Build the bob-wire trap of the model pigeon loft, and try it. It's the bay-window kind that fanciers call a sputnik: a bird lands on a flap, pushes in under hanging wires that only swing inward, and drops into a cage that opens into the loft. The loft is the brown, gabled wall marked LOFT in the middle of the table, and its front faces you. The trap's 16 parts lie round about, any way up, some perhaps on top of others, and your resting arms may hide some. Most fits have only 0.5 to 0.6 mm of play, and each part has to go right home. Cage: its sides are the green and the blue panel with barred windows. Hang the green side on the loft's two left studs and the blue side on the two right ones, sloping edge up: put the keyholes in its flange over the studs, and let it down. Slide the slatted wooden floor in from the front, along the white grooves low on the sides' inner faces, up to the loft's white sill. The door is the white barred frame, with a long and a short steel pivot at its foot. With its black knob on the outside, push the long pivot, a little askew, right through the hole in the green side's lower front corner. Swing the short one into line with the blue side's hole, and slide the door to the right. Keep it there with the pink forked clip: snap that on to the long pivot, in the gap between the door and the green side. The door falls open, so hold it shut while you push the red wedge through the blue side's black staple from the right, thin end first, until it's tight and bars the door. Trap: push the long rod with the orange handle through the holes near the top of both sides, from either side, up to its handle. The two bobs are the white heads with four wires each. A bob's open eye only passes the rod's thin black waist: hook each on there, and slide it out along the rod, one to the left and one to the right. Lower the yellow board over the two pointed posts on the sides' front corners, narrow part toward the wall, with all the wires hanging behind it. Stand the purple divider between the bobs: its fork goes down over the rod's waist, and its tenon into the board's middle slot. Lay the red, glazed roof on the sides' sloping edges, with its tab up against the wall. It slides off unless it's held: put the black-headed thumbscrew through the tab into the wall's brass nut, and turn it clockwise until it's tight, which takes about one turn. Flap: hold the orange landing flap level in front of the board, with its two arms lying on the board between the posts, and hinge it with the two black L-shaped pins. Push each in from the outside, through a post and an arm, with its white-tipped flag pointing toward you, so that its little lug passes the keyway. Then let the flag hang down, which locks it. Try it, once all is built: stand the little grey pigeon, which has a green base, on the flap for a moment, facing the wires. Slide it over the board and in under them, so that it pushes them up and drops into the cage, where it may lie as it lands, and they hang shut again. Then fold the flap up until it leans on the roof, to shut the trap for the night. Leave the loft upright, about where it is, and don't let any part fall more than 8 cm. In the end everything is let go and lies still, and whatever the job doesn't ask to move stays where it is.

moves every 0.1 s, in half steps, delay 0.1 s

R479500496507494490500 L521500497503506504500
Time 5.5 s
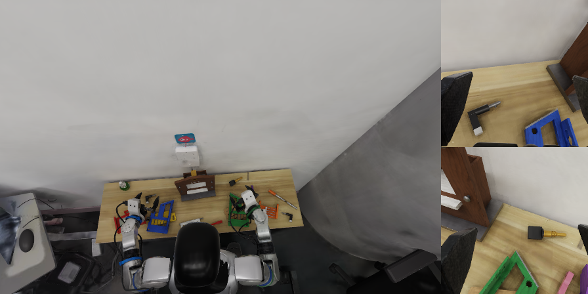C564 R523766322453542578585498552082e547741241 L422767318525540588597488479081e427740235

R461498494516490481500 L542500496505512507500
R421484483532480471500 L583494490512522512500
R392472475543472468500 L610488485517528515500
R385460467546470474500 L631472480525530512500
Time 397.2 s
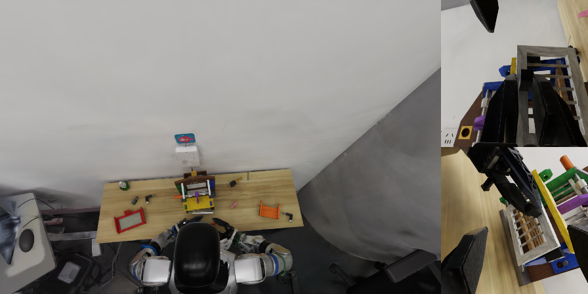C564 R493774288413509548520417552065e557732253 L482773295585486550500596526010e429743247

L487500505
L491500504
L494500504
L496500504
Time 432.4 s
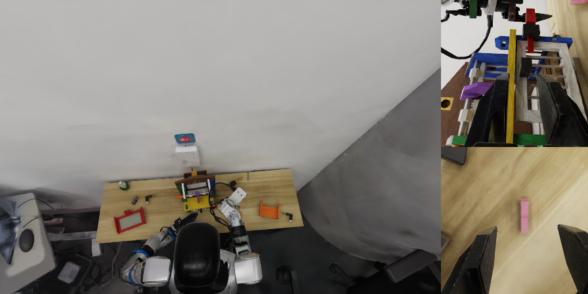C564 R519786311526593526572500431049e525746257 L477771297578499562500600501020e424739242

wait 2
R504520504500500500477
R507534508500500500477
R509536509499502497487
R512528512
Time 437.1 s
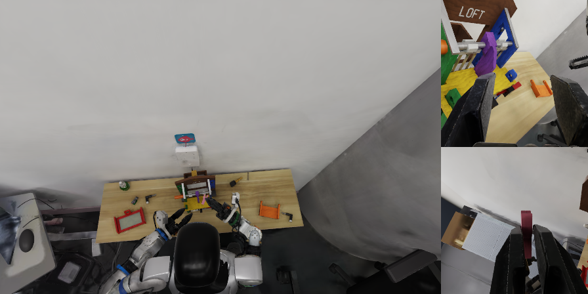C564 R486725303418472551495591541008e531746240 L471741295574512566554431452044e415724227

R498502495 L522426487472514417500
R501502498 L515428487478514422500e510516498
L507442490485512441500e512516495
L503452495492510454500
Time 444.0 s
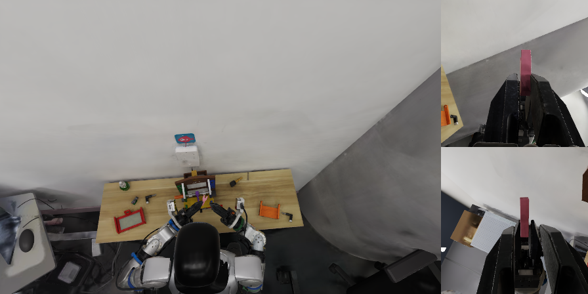C564 R492728299419472551493592539033e534745234 L484726301578483560510408461008e422737236

R502600492461504485532 L490558475493496550493
R499630484452502480512 L487580469489496566493
R492656476450498471500 L478602462482492576493
R489662472455494464500 L472614462476488580493
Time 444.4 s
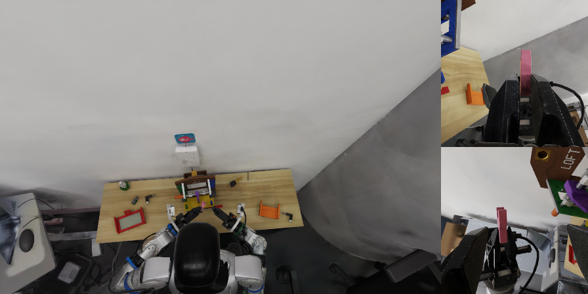C564 R493751296418498557505599511064e535744231 L480741296575521563547416472008e419732231

R491656478466492456500 L460622464472480580493
R496644489478492451500 L454628466470476579493
R502612501489492454500 L448628474469470576493
R508586506495494462500 L447626476468470573493
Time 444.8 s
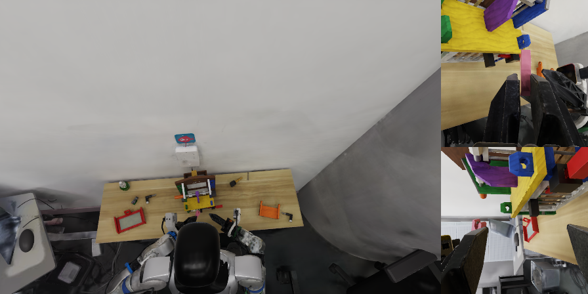C564 R492773295419526552530595499064e536744232 L473761291545561565582443496008e421733229

R506548505498496477500 L454616484468472573493
R502524501499498488500 L462608488470474574493
R498510499499498493500 L480576499479482565493
R500506500 L489558504484490559493
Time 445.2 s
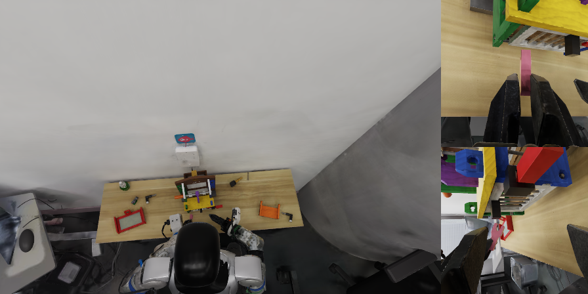C564 R493777295420532551536593498064e536744234 L468775292511579560595475516008e428740233

L497534510491498549493
L501522512493500541493
L501514503496502527493
L499510497497502514493e518506500
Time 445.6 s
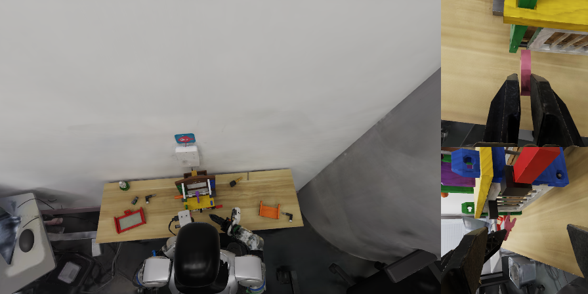C564 R493777295420533551537593498064e536744234 L468778295491582557598498518008e436746239

L499506493499504506493e510502489
L498504495
hold
hold
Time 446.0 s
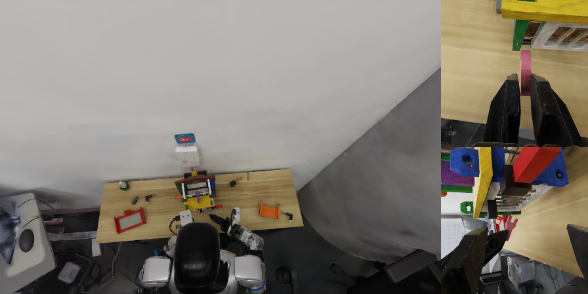C564 R493777295420533551538593498064e536744234 L468779294489582557598500518008e437746239

hold
L504502497
hold
hold
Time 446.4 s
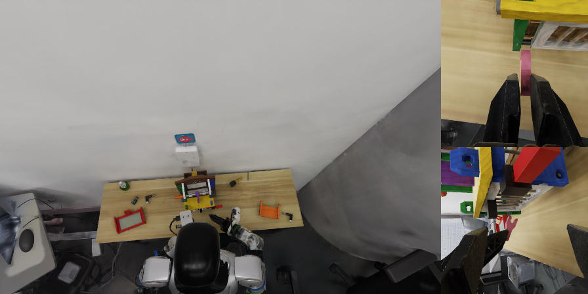C564 R493777295420533551538593498064e536744234 L468779294490582557599501517008e437746239

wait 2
L500500504
L498502508497500501493
L497502510
L496504509496498500493
L497504505
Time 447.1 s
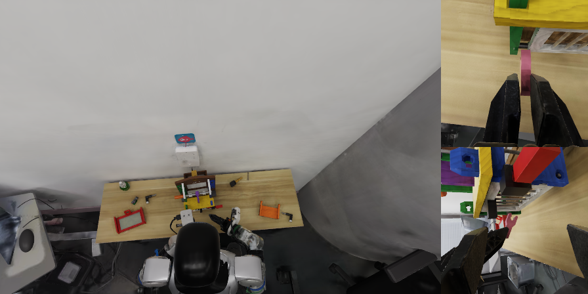C564 R493777295420533551538593498064e536744234 L468779295490582557599501516008e438747240

L498504504e508502497
hold
L495500502
L494500504
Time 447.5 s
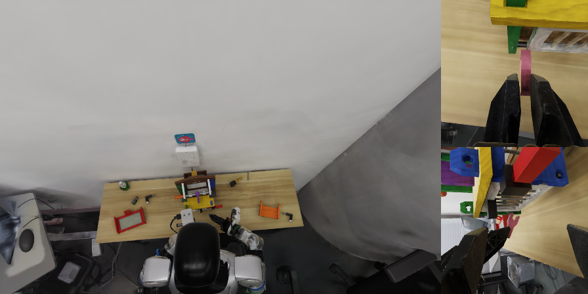C564 R493777295420533551538593498064e536744234 L468779295490583555599501517008e439747240

L496500503
hold
hold
hold
hold
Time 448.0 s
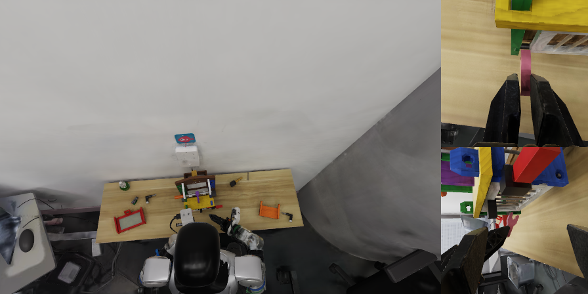C564 R493777295420533551538593498064e536744234 L468779296489582556598501517008e439747240

hold
L498500504
L499502506
L498504508
L501508507
L500506504
hold
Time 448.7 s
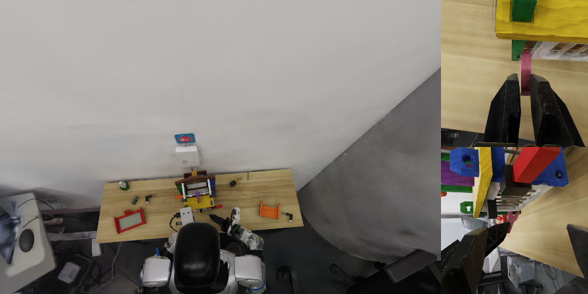C564 R493777295420533551538593498064e536744234 L467780297489583555599502517008e439747241

hold
hold
L501502503
L500504509
L499506511
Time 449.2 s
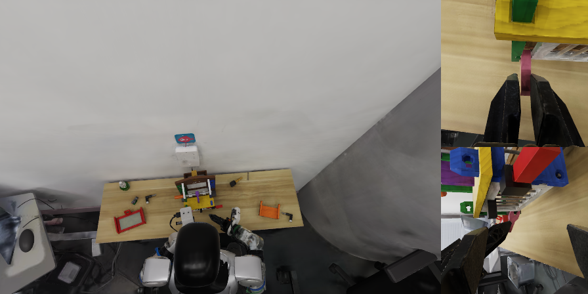C564 R493777295420533551538593498064e536744234 L467780298489582556599502517008e439747242

L497506510
L499504511
L498506513
L498504508
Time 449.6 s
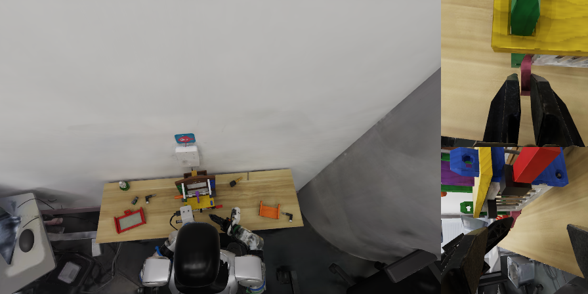C564 R493777295420533551538593498064e536744234 L467781300489583555599502517008e439747243

L500502504
L500500504
L500500504
L498500504
L500500504
L500500504
L500500504
L500500504
L498500504
L498500504
L500500504
L500500504
L499500502
L500500500
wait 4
L500500500500500500514
L500500500500500500512
L500500500500500500509
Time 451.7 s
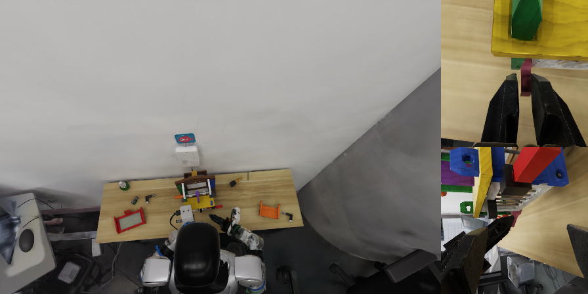C564 R493777295420533551538593498064e536744234 L467781300489583555599502517017e439747243

hold
hold
hold
L502488492
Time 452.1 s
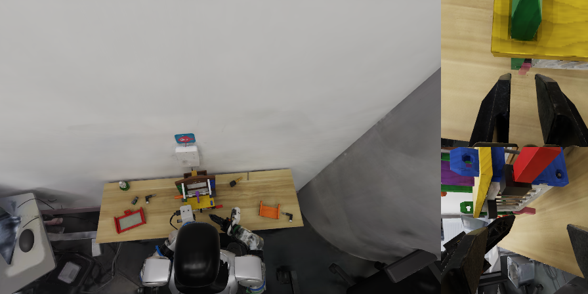C564 R493777295420533551538593498064e536744234 L467781300489583555599502517018e439747243

L504476484
L506470479
L508470479
L507480486e513504487
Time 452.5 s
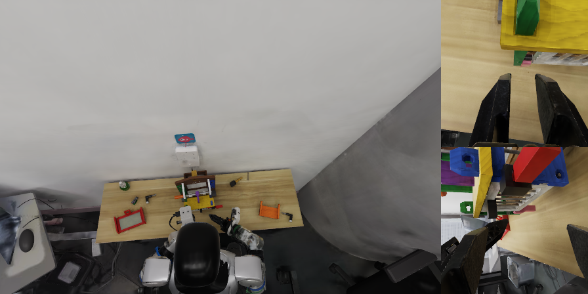C564 R493777295420533551538593498064e536744234 L467777297488582556598502518018e439747241

L507490490e514504489
L502498496
hold
hold
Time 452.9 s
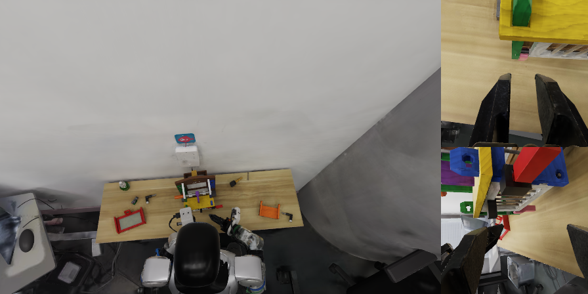C564 R493777295420533551538593498064e536744234 L468776296489583555598502517018e440747240

hold
hold
R526506497502504492481
R553514497502510483481
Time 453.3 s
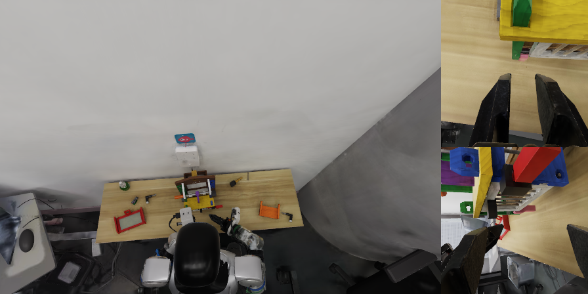C564 R494777295421534550539592498056e537744233 L468776296489583555598502517018e440747240

R600520501505518462489
R633522510511522447500
R649518538516526432500
R650512568521528426500
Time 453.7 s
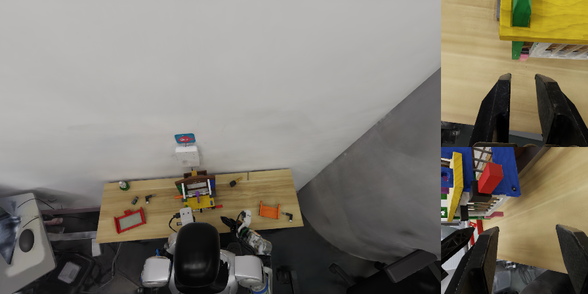C564 R515782297442554561566575497046e541742232 L468776296489583555598502517018e440747240

R617512607521530426500
R587514635523530427500
R539522629516528436500
R505534603506524443500
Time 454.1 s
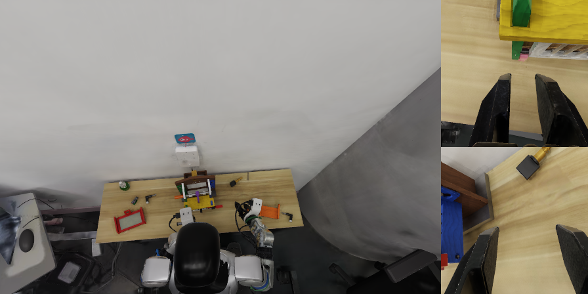C564 R527783317472561574588548494046e540743240 L468776296489583555599502517018e440747240

R488530570500518455500
R482524549499512462500
R483520530498508468500
R479514528502506470500
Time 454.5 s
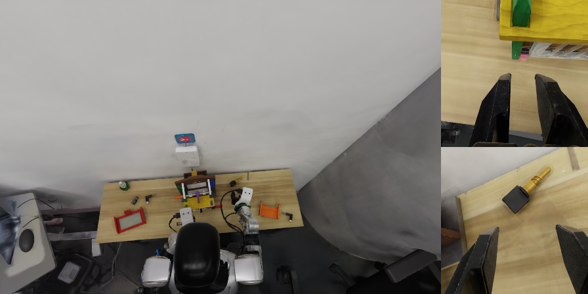C564 R522788327494566575596525486046e532746250 L468776296489583555599502517018e440747240

R476510522501506471500
R475508519503504472500
R486502511503502481500
R496498507504500488500
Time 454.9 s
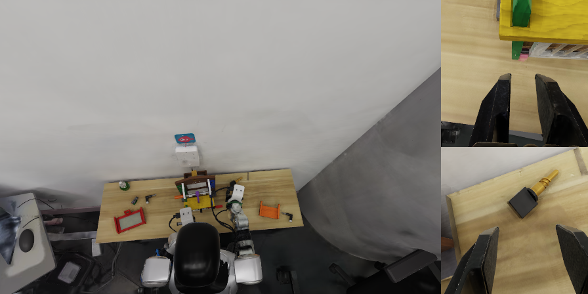C564 R519790329504566575598513484046e528746253 L468776296489583555599502517018e440747240

R499494506
R499494506
R497494505
R497494505
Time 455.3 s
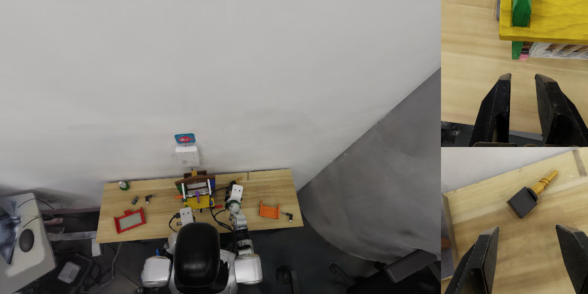C564 R519790329505566575598511483046e528746253 L468776296489583555599502517018e440747240

R497494505
R498496504
hold
hold
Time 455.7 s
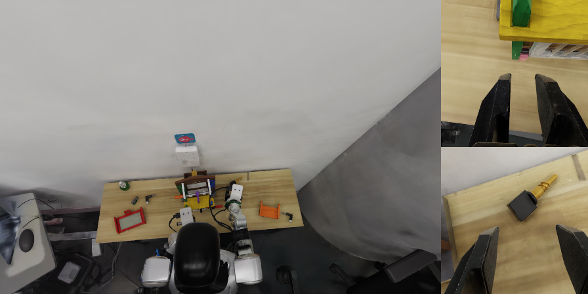C564 R519789331506565576598511483046e527746256 L468776296489583555599502517018e440747240

hold
R498512517495506502500
R499524533490512502500
R501536534485514504500
R507538526486514502500
R509534518487514503500
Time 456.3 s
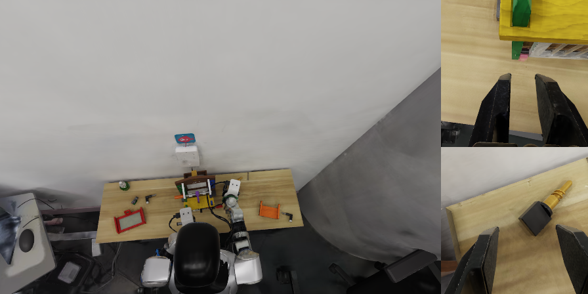C564 R518792337509569572597511478046e524744262 L468776296489583555599502517018e440747240

R509528513492508503500
R508524511496504500500
R505518512
R508512506
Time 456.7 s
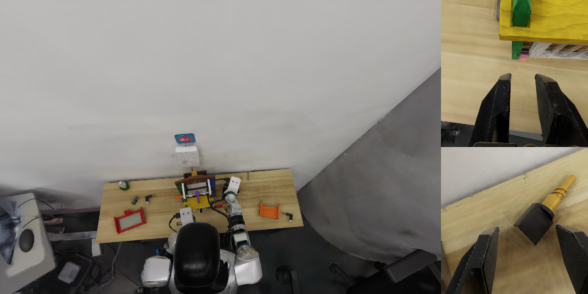C564 R518796339511571569596510474046e523742268 L468776296489583555599502517018e440747240

R507510508
R505510512
R506510514
R508510511
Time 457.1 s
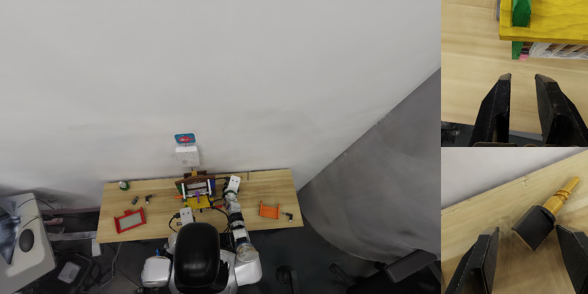C564 R518798341511571569596511474046e522739271 L468776296489583555599502517018e440747240

R507508504
R508504502
R506500501
R504500500
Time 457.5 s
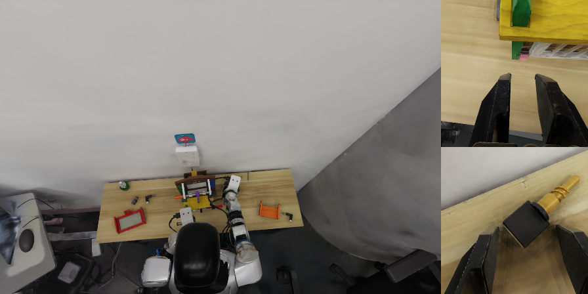C564 R518799341511571569596511474046e522738273 L468776296489583555599502517018e440747240

R504500500
R504500500
R504502500
hold
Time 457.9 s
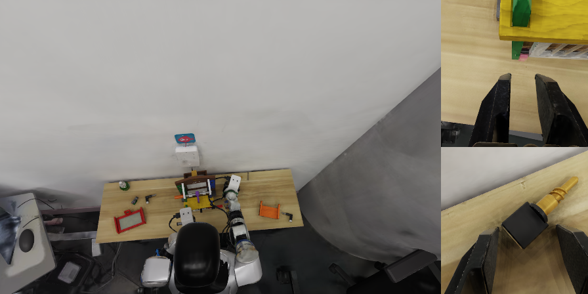C564 R519799341511571569596510474046e522738273 L468776296489583555599502517018e440747240

hold
hold
hold
R500500500500500500460
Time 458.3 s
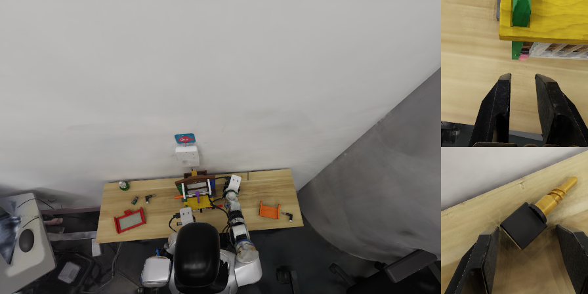C564 R519799342511571569596510474046e522738273 L468776296489583555599502517018e440747240

R500500500500500500460
R498500499500500500469
R499498502500500500489
hold
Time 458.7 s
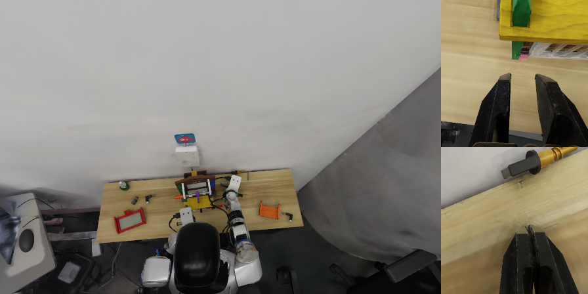C564 R519799341511571569596510474000e522738273 L468776296489583555599502517018e440747240

hold
hold
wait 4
R496484485 L482506491501498498531
R494470468 L462514481501496498531
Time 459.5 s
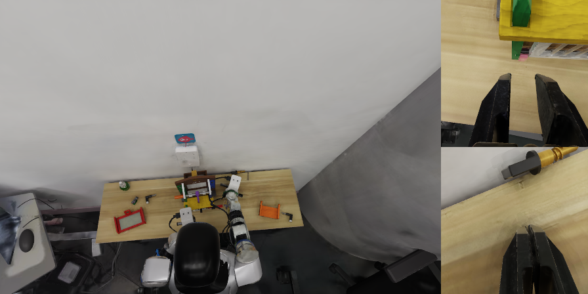C564 R519799341511572569596510474000e522739271 L468777295490583555599501517029e438746238

R487452469 L423516475504488496520
R481456466 L397516473509484496500
R503456481513496491540 L373508482513482495500
R529464490523498480540 L363502492519482498500
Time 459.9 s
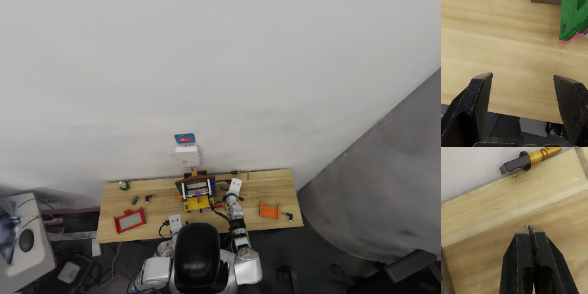C564 R519792335513570570596509473010e525744260 L452782288488583554597500523049e430739228

R561452481542494461534 L354496506523482503500
R580434470556490445514 L348494509525480508500
R561412445565480436500 L356494511523482512500
R530400430566470435500 L369496507521484512500
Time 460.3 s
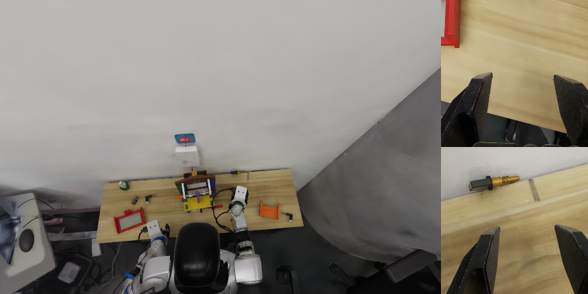C564 R534784328527544586596487477044e531746247 L429783286482577561595497532049e422730220

R484388416567462442500 L394496506516488512500
R446382406565456450500 L414498502512492512500
R414380408564454469500 L445496504506494510500e504500493
R400382410563454482500 L463494502504496509500e505502494
